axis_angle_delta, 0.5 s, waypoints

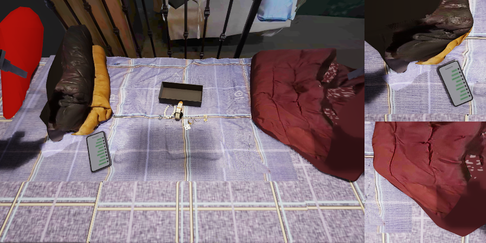R 428 -460 327, 28 0 -96, 2 -100 1, 84. L 436 443 322, 28 -1 -96, -1 -100 1, 84. Camera 170 2 586, 45 0 -89, 0 -100 0

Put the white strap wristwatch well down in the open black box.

right position: 0.1 -0.2 0.1
left position: 3.0 -7.9 -2.2; rotation: -0.30 -0.01 -0.95 3.0
